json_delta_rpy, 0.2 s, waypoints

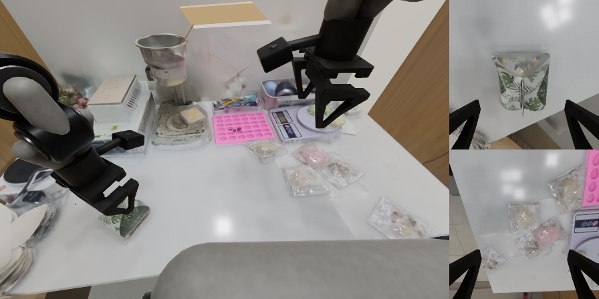R 350 -103 241, 0 0 -100, 100 2 0, 90. L 251 283 96, 0 0 -100, -48 -88 0, 89. Base. Camera 67 59 427, 69 -1 -72, -2 -100 0

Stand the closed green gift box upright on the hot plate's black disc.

{"right": {"position": {"x": 0.1, "y": 0.0, "z": 0.1}, "rotation": {"roll": 0.1, "pitch": 0.0, "yaw": 0.0}, "grip": 0.98}, "left": {"position": {"x": 0.5, "y": -0.5, "z": -3.8}, "rotation": {"roll": 0.2, "pitch": 0.1, "yaw": 0.2}}, "base": {"forward": -0.2, "left": 0.0, "turn_left": 0.0}}
